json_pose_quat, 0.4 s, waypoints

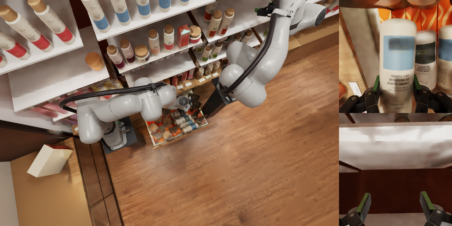R 246 -680 393, 85 0 -53, -1 100 -1, 91. L 47 -71 -235, 24 0 -97, -96 12 -23, 59. Camera -318 148 1120, 23 -9 -97, -38 -92 -1
{"right": {"position": [0.246, -0.680, 0.393], "rotation": [0.485, -0.007, 0.874, -0.003], "gripper": 0.091}, "left": {"position": [0.047, -0.071, -0.235], "rotation": [0.089, -0.659, 0.742, -0.079], "gripper": 0.059}}

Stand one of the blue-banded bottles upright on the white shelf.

{"left": {"position": [0.075, -0.081, -0.112], "rotation": [0.214, -0.474, 0.854, -0.017], "gripper": 0.020}}
